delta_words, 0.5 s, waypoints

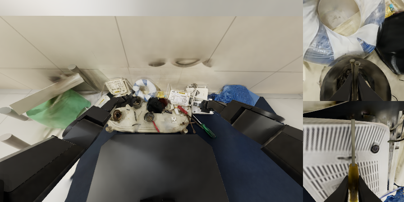R 465 716 353, 11 92 38, 23 -40 89, 13. L -142 658 407, 54 65 54, 71 0 -71, 8. Base. Camera 749, 0 86 51, 100 0 0

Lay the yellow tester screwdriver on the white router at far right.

R right 0 tipaway 0 open 10 L down 1 near 1 tipaway 0 open 16 B500500500
